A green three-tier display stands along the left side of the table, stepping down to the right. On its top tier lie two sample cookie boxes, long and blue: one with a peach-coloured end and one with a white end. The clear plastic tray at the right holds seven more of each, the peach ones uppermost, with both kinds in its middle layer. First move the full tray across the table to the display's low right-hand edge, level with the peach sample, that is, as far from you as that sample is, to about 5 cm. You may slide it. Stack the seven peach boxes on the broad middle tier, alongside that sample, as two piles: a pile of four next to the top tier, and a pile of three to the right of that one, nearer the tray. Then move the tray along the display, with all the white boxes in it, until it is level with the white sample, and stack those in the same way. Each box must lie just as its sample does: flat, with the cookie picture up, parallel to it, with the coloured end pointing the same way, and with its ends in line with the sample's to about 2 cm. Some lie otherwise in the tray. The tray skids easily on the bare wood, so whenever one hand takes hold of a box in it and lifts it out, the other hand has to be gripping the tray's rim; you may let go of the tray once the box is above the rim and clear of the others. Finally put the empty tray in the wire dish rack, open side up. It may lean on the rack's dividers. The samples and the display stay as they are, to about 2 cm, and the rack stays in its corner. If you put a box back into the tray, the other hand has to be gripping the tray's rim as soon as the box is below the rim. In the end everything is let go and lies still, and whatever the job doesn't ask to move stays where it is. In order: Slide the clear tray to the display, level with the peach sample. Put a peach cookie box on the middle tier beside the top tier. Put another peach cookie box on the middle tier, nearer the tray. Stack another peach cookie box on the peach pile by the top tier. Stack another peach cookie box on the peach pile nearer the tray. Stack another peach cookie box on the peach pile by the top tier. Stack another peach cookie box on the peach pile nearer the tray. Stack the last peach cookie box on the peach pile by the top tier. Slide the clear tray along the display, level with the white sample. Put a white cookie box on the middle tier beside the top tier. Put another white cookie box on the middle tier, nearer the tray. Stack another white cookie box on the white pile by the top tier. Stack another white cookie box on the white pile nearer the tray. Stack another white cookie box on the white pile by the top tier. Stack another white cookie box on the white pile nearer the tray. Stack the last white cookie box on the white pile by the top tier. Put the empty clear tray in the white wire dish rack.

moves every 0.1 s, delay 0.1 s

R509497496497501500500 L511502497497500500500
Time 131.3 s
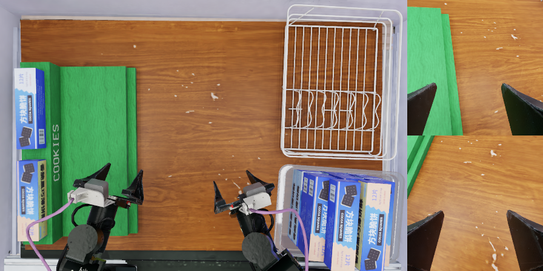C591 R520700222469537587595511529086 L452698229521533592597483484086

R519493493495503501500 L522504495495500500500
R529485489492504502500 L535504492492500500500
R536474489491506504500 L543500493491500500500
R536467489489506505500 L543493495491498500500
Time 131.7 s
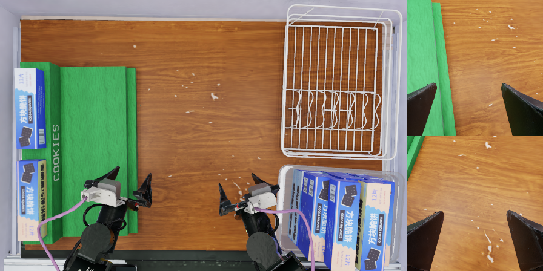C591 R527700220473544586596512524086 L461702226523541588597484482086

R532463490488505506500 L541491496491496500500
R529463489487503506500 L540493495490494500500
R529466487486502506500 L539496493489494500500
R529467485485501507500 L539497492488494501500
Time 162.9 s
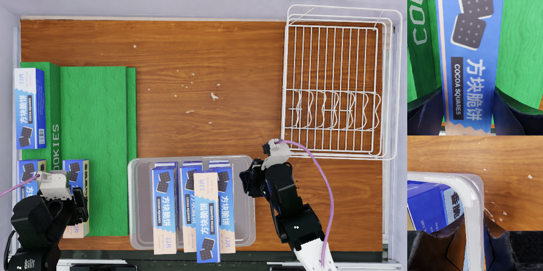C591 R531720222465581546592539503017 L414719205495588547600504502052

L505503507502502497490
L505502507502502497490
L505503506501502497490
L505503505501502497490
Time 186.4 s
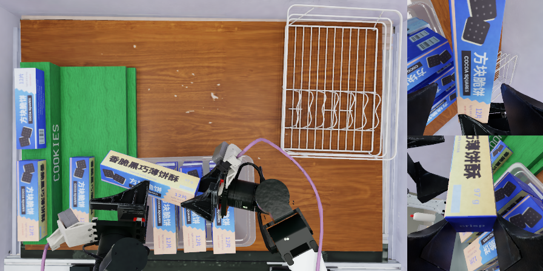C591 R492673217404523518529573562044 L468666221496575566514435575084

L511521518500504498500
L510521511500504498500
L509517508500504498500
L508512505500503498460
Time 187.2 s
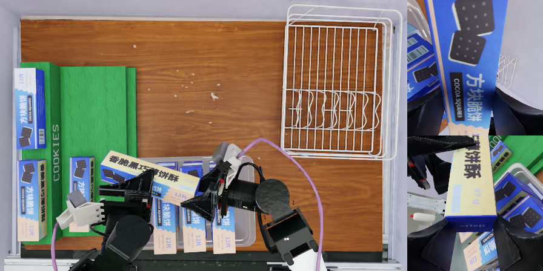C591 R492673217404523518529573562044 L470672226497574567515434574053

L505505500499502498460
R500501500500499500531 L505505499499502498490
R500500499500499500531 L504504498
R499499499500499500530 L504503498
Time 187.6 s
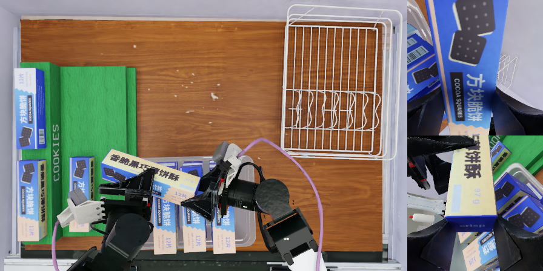C591 R492674218404523519530572562071 L471674226499575566516435575052

L503498500
L501494501
L500494502
L499494502
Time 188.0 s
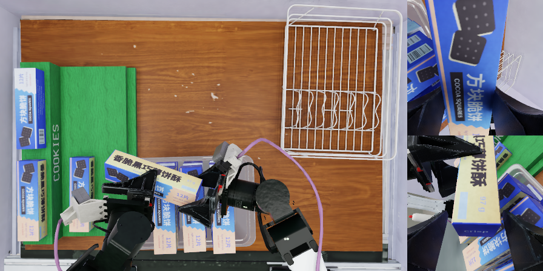C591 R492673217404522519529572563074 L471674226500576565516436575052

R510500496 L499495502
R520499492 L499495501
R532500489 L499495501
R542505488 L498495501
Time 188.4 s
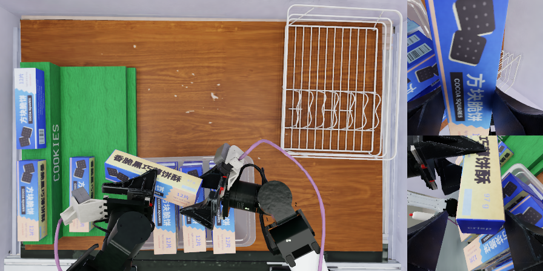C591 R495671216404521518528571565074 L472674226500576565516436575052

R543518494494506493500 L488496500500504504490
R540530499491512488500 L478497498500508507490
R536539503487516483500 L466498496499514511490
R535546506486519480500 L459499492498518513490
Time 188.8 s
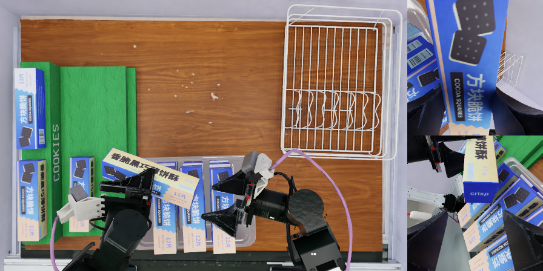C591 R506671214406525525535570562074 L467674227498576565522437575052

R538549509485521478500 L457500488497523514490
R540551511485522476500 L459505486496526516490
R542550512485522475481 L462511486494528517490
R543548512485522475481 L465516486492530517490
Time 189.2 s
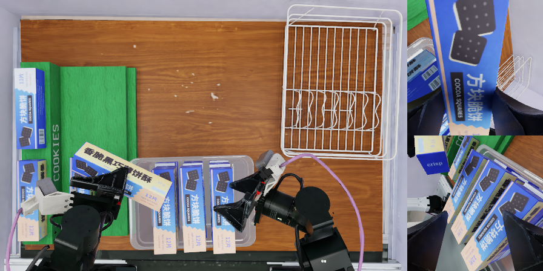C591 R515680216417544536556567548070 L452672228498575566540441570052

R544544512486522475486 L470520487491531517490
R543540514487522476500 L473523487490531516490
R543538515488522476500 L481531487489531514490
R542540515487521476500 L487539488487531513490
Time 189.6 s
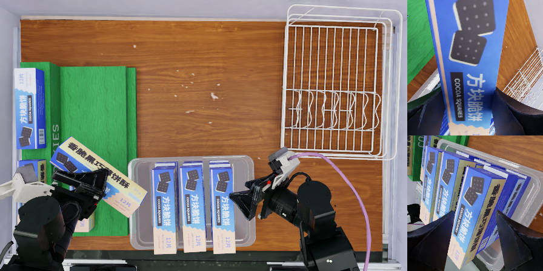C591 R525688218435561544575559530056 L440675227500578562564452561052

R541544516487521476500 L488545484487531513490
R539546517486521476500 L487546480488531512490
R528545512488518480500 L486543475489530512490
R518541507491514485500 L486536475490530512490
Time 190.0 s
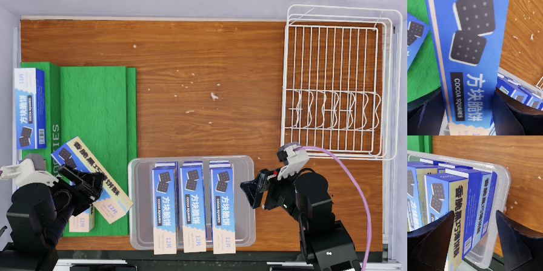C591 R534697222454576547588545514056 L435687223502585552582469548052

R510530503493510491500 L492532475491529511490
R508523500494508494500 L496532474490528511490
R505521499494506496500 L501537472487527511490
R504521499494505496500 L504540471486525511490
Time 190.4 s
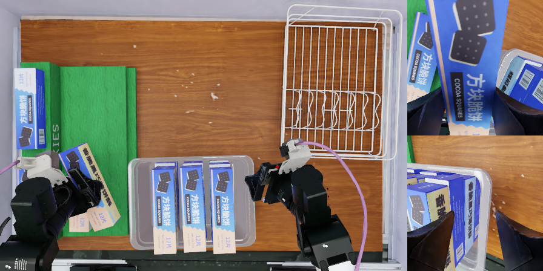C591 R536700223461578548591540508056 L431696218503590544594483529052

R504521498494505497500 L506543473485523511490
R503521498494504497500 L509545474485521510490
R503519498495504497500 L507537481488516508490
R502512499497503498500 L506534485490512506490
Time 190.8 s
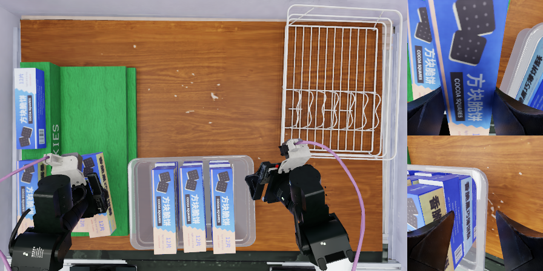C591 R537704222464581546592539504056 L433706211501594533599495511052

R501504500 L505529488492509505490
R500499502 L505528488492508504490
R500497502 L506527487492507503490
R500497501 L505523488492506502490
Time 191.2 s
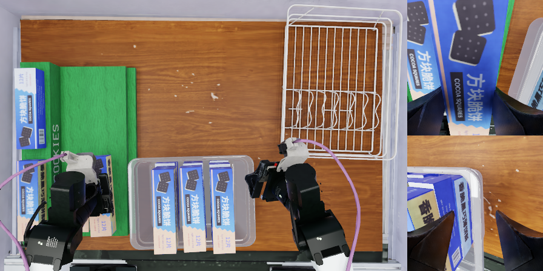C591 R537705222466582546593538502056 L434712210499595530600500505052

R500498500 L504520488493504501490
L503518488494504501490
L503520487494503500490
L504520485494503500490
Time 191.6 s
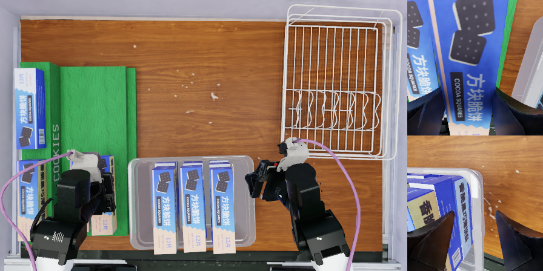C591 R537705222466582546593538502056 L434715210498596529600501503052

L504519486494503500490
L504516487494503500490
L504512488495503500490
L504511488495503500490
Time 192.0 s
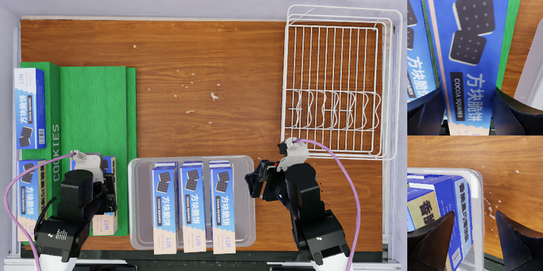C591 R537705222466582546593538502056 L434717210498596529600501503052

L504511487494502500490
L503510487494502500490
L503510487494502500490
L503509488494502500490
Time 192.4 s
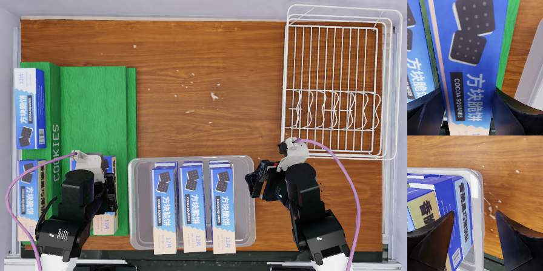C591 R537705222466582546593538502056 L434719209498596528600502502052

L502506490495502499490
L501504493497501499490
L501502494
L500501496
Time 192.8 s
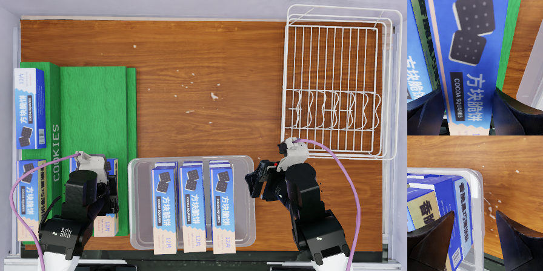C591 R537705222466582546593538502056 L434720207498597525600502500052

L500499498
hold
hold
L500498501
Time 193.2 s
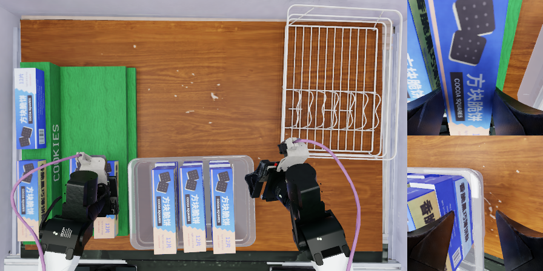C591 R537705222465582546592538502056 L435721206498597524600502500052

L500498501
L500498501
L500498501
L499498501
L499498501
L500498501
L500498501
R497507502 L500503506
R494514503 L500508511
R490524505 L500514511
R486532505499499500500 L500520511
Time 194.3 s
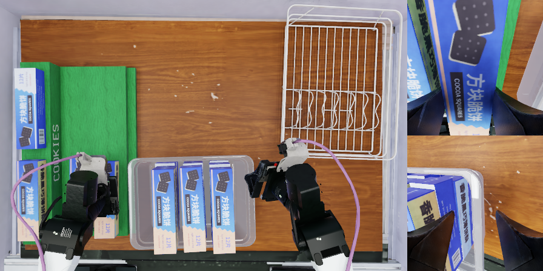C591 R537706222465581546592538503056 L435721207498597524600502500052

R486534504 L500521507
R488536503 L499520503
R492529502 L499514503500500500516
R493522503 L499510505500500500516
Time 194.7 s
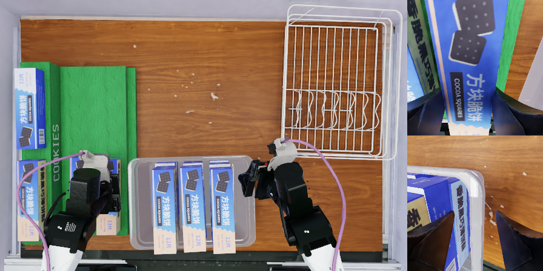C591 R533715221463582544592538506056 L435725207498597524600502500052

R495515505500503499500 L499496502500500500516
R497512506500503499500 L499485498
R499511505499504499500 L498471497
R500512504498504498500 L498458497
